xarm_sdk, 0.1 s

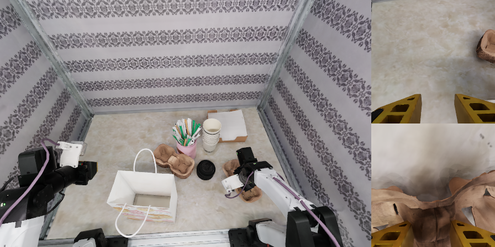R 228 -303 49, 23 -8 -97, 92 34 19, 30. L 222 296 297, 70 -10 -71, -14 -99 0, 30. Camera -65 -38 849, 63 -2 -77, -5 -100 -2
right.set_servo_cartesian([228.3, -303.4, 48.9, 168.9, 9.0, 108.8])
right.set_gripper_position(271)
left.set_servo_cartesian([222.4, 296.2, 297.2, 179.7, -44.6, -7.6])
left.set_gripper_position(278)

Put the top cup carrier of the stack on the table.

right.set_servo_cartesian([229.0, -304.6, 47.6, 169.0, 9.4, 108.9])
right.set_gripper_position(239)
left.set_servo_cartesian([222.6, 296.2, 297.2, 179.7, -44.7, -7.7])
left.set_gripper_position(277)
